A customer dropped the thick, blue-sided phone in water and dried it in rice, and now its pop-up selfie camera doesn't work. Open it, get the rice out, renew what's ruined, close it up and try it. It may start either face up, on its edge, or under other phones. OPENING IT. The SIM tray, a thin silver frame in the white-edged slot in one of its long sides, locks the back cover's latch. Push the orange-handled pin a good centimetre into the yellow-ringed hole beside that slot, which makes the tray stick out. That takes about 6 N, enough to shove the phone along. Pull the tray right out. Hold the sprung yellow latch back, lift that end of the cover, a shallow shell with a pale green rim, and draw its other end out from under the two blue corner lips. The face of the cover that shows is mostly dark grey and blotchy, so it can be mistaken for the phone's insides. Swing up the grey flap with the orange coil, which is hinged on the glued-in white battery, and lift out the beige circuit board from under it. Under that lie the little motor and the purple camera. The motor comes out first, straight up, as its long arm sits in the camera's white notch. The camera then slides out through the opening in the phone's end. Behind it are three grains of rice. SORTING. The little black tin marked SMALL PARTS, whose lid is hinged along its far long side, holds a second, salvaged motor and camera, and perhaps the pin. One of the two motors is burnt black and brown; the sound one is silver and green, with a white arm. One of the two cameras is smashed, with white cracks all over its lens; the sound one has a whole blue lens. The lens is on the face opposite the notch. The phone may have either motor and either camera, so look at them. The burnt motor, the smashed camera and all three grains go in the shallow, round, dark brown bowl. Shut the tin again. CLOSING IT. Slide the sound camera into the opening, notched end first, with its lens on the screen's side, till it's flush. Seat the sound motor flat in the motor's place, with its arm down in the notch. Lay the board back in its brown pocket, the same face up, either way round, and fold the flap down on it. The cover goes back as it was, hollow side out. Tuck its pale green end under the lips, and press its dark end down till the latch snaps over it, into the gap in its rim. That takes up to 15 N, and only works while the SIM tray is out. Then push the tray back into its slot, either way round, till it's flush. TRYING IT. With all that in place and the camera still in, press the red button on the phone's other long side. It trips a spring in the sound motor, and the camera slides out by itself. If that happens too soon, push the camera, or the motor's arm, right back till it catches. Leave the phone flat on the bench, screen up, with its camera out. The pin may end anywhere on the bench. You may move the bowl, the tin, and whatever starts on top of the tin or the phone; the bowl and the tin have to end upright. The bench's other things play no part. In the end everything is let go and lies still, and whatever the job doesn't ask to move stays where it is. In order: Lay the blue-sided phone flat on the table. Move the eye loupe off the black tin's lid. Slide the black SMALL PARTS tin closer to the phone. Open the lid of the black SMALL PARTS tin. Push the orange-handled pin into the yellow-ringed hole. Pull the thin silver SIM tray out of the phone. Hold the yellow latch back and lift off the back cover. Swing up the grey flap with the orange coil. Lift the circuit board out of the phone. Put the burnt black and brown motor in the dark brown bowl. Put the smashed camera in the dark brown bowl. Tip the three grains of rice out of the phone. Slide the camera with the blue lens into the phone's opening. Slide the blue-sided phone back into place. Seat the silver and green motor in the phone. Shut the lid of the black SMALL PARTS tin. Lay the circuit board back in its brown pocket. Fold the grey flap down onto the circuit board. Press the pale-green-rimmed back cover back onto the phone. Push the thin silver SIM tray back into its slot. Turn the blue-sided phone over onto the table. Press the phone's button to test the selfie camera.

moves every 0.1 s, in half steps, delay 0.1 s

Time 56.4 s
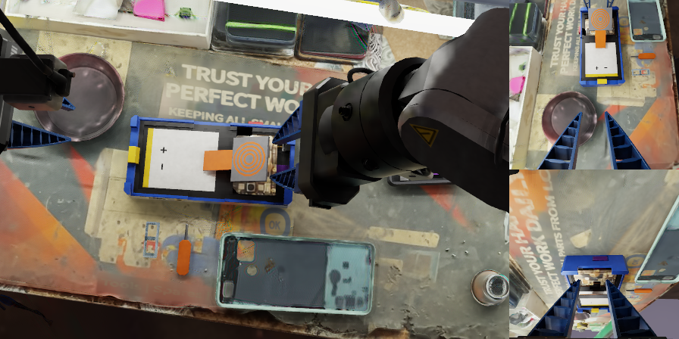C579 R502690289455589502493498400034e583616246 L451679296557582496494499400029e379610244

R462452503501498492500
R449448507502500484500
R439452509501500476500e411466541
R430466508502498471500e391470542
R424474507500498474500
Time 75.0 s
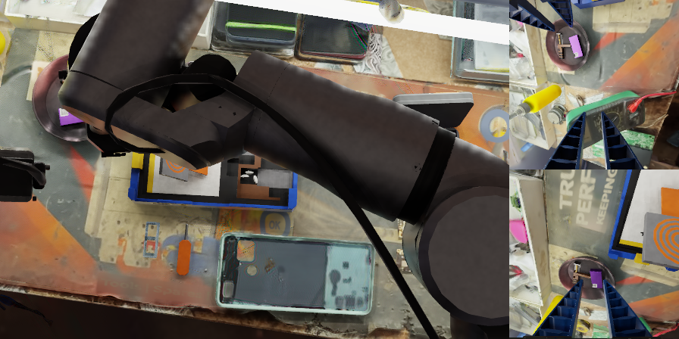C579 R460686304475595516501517402027e536616259 L427671287505595530494530405020e375601229

R633450499502564502500 L597528502485500492516
R637466494498562502500 L620534503482502490526
R638476488495562505500 L615536502480502491518
R641492482491564507500 L618536503481502493526e575518598
R642504478489564508500 L618536503481500493518e580528594
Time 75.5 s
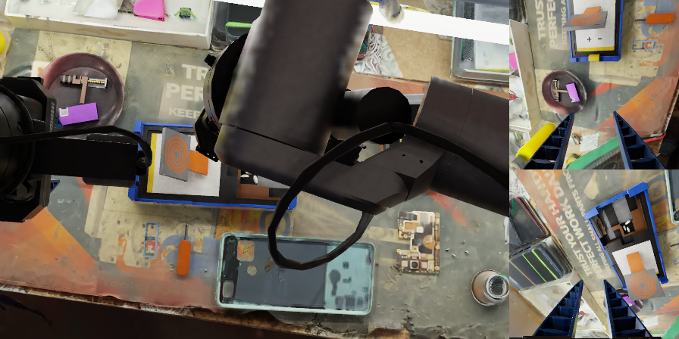C579 R494676303485596526444513418027e564605253 L451677288511598517495518402055e388599248

R642520474487562506500 L621536501480500491526
R641526472487562506500e593516446 L621534501483500492518
R639538468487562506500e585522443 L621534501483500492526
R635544466487562506500 L621536499483500492518
R630550465486564502500 L571522500489500495510
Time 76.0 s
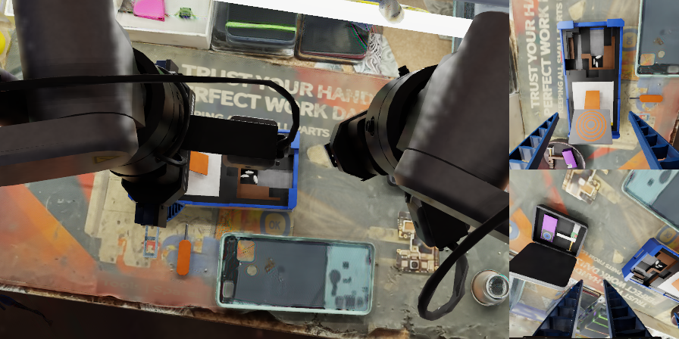C579 R529682296493597521408501462027e586606241 L482686288518598501495502400095e409605267

R630556465488564500500 L522508501
R575536477492536501500
R525514490496510501500
hold
hold
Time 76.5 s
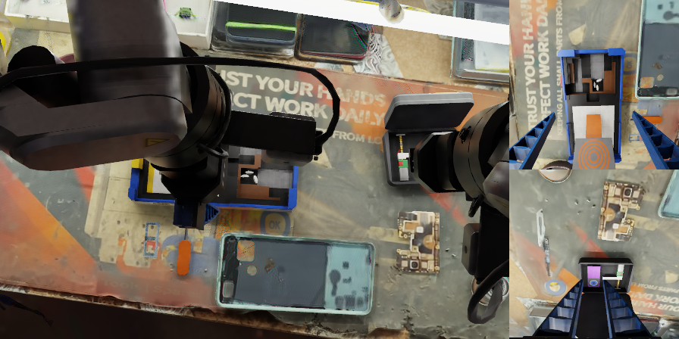C579 R549690291498599516400499495027e596608232 L488687288519598499495499400100e416608270

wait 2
L500518500
L500534502
L498542500
L498542498
L500532498
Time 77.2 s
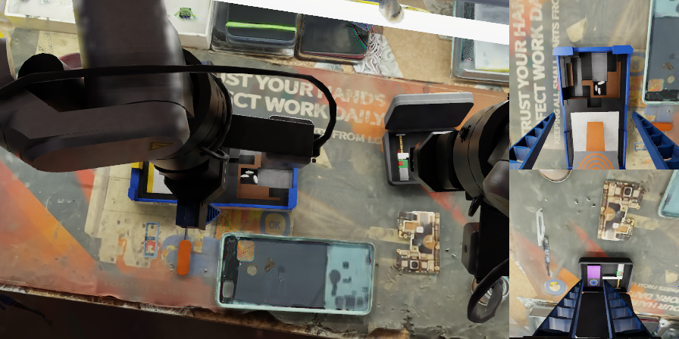C579 R549690291498599516400499495027e595608232 L488694289519598499495499400100e416610271

L500520498
L500508500500498500475
L500504500500498500475
L500502500500500500485
L500502500500500500488
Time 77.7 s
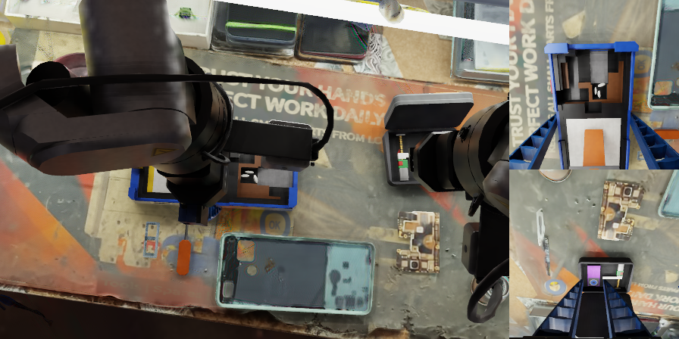C579 R549690291498599516400499495027e595608232 L488697288519598498496499400088e416612271

L500502498500500500488
L500502498500500500488
L500480500502516502490
L498458500502534502490
L501458504504560501490
L499474506506578501490
L498484502504586501490
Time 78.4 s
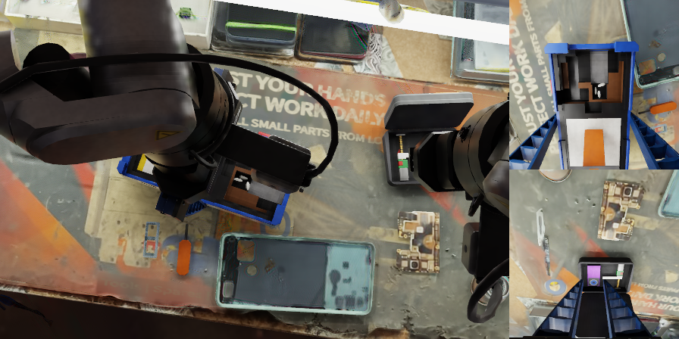C579 R549690291498599516400499495027e595608232 L487692288516599495462501408088e418611271

L496486503502590502490
L497488505500592500490
L495490507500592500490
L493492509502592500490
L492492511504592501490
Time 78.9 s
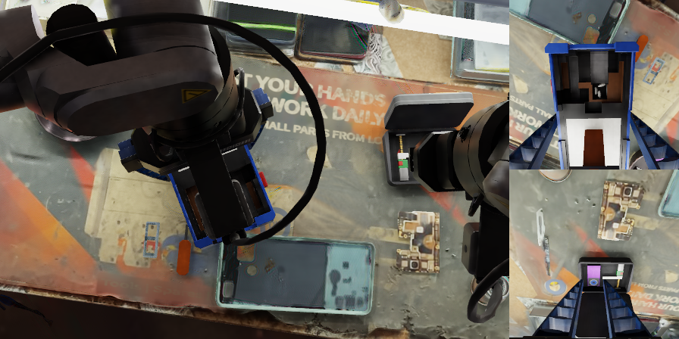C579 R549690291498599516400499495027e595608232 L485690289506599486405501470088e423613273

L488494512505592503490e520490501
L488494512503592504490e520486499
L484494514501592504490
L484494516499592504490
L483496521501594504490e513476494
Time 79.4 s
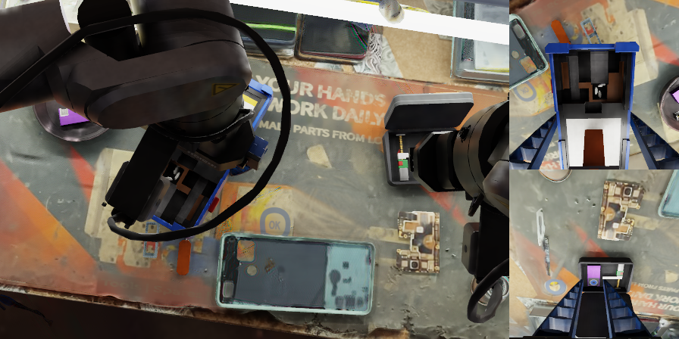C579 R549690291498599516400499495027e595608232 L482689292494599488412500548088e427612274

L481494523502594502490
L479496523502592502490
L477496524501592504490
L479496521499594506490
L479496521497594508490
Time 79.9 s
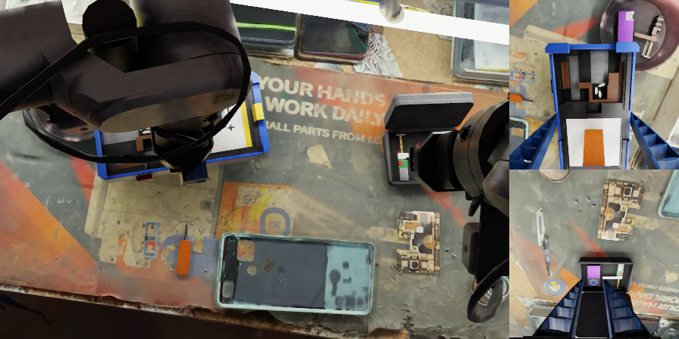C579 R549690291498599516400499495027e595608232 L476689298484599500491499600088e427610273

L486496514499552506490
L495496505500510502490
L498496502
L498494502
L498494502
L500496502
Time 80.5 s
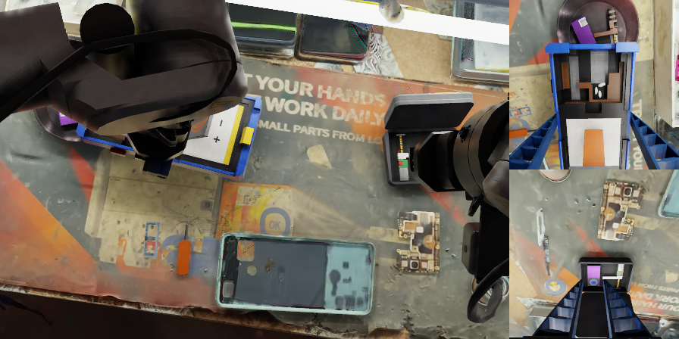C579 R549690291498599516400499495027e595608232 L474689300481598504523500597088e426609273

hold
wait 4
L498490500498500484490
L494482501493500469490
L488482504493498465490
L492484501491498467490e432488475
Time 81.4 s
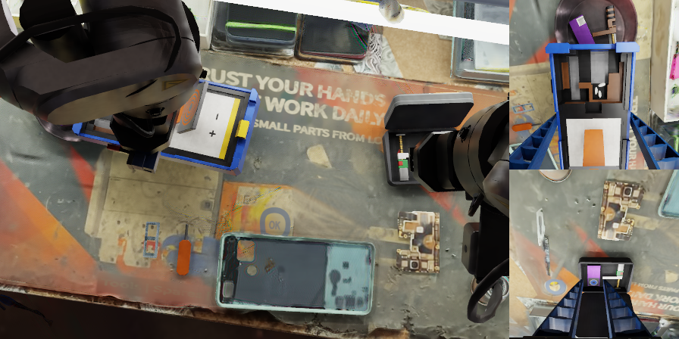C579 R549690291498599516400499495027e595608232 L474686301495600502523499597088e418609271

L492482499491498467490e437488473
L486478504493498469490
L486480504491498467490
L490480503491498467490
L493488505495498480490
